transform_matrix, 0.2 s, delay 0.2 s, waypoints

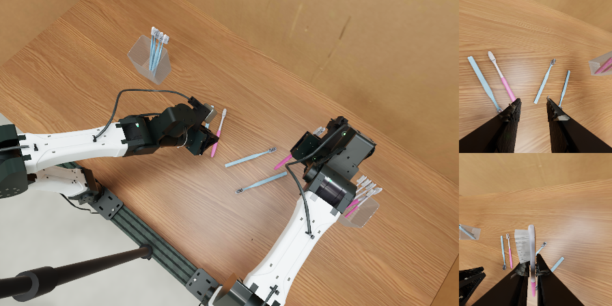R 461 -174 259, 50 42 -76, 17 -91 -39, 5. L 346 48 155, 58 -39 -72, -12 -91 39, 36. Camera 170 -147 946, 21 15 -97, 62 -79 1
right matrix: 0.852 0.167 0.497 0.461 -0.065 -0.907 0.416 -0.174 0.520 -0.387 -0.762 0.259; gripper: 0.005
left matrix: 0.806 -0.119 0.580 0.346 0.142 -0.912 -0.385 0.048 0.575 0.393 -0.718 0.155; gripper: 0.036

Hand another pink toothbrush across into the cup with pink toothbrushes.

right matrix: 0.783 0.120 0.610 0.460 -0.074 -0.956 0.284 -0.238 0.617 -0.268 -0.740 0.269; gripper: 0.000
left matrix: 0.829 0.055 0.557 0.358 0.211 -0.953 -0.219 0.055 0.518 0.299 -0.801 0.129
